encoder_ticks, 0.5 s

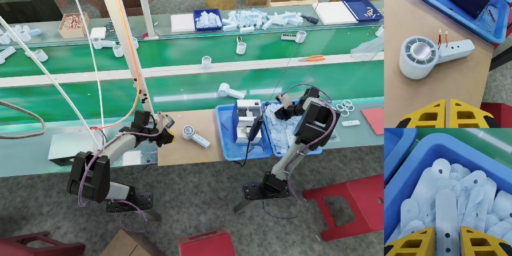R joints -34 114 73 -34 -33 -62, 389 -464 48, 49 32 -81, 55 -84 0, 18. L joints -20 81 42 -16 45 20, 257 93 120, 14 -80 -58, -85 -40 35, 0. Camera -171 28 962, 48 -3 -88, -8 -100 -2
1664,3343,2880,1665,1673,1340,18,1822,2971,2526,1863,2561,2278,0

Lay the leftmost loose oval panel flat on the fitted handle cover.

1652,3302,2915,1569,1685,1323,8,1822,2971,2526,1863,2561,2278,0
